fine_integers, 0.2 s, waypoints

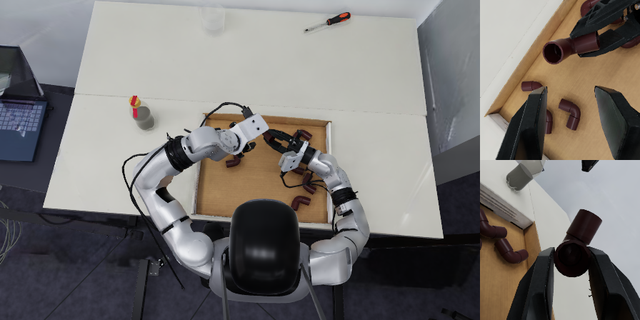R 339 -24 143, 44 90 -2, 53 -24 81, 22. L 310 34 192, 45 -42 -79, -81 -57 -16, 37. Camera -24 53 1003, 32 0 -95, 5 -100 2
33892,-2384,14334,-11129,-18636,-21149,2157,30968,3429,19197,24772,-13743,9392,3697

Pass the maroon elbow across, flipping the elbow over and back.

33544,-2012,14541,-14956,-10863,-16055,1042,30979,3439,19328,24804,-13827,9440,3780
